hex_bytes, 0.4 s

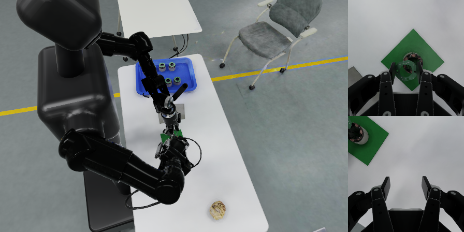R 39 1021 398, 16 97 20, 78 0 -63, 60. L 10 1071 578, 20 97 -12, -50 -1 -86, 41. Camera 1146, 0 84 54, 100 0 0

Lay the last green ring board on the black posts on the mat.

8008008008008008004DA7ED80485B8067F87F9A52
